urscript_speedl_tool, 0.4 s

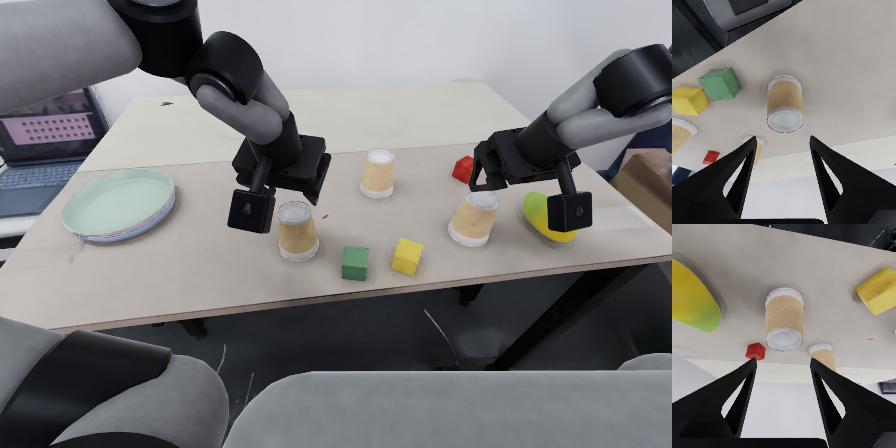R 243 285 367, -11 90 42, -97 0 -26, 65. L -64 286 338, 7 96 26, -97 0 26, 65. Base. Camera 406, 0 72 70, 100 0 0

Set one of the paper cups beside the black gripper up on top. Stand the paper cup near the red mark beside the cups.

speedl(in_tool([0.005, -0.008, 0.021, 0.00, 0.00, 0.01]), a=5) # right
rq_move(68) # right
speedl(in_tool([-0.002, 0.001, 0.013, -0.01, -0.03, 0.00]), a=5) # left
rq_move(68) # left
set_base([0.000, 0.000, 0.000])
